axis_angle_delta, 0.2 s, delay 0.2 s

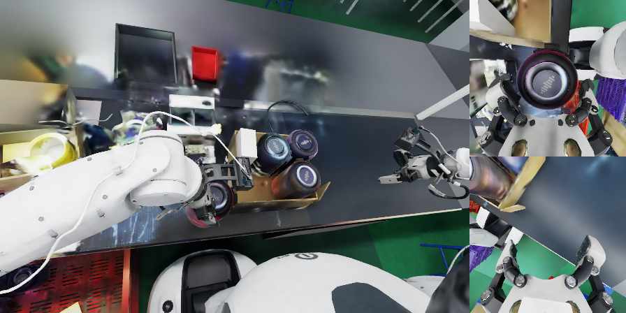R 332 -455 223, 32 23 -92, 59 -81 0, 120. L 283 96 175, 1 -50 -87, -100 -4 1, 120. Camera 150 205 711, 40 -29 -87, -13 -96 27

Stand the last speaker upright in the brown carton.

right position: 0.0 0.0 0.0; rotation: -0.51 -0.14 -0.85 0.1; gripper: 12.0
left position: 0.5 -1.4 9.8; rotation: -0.50 -0.77 0.40 0.9; gripper: 8.0
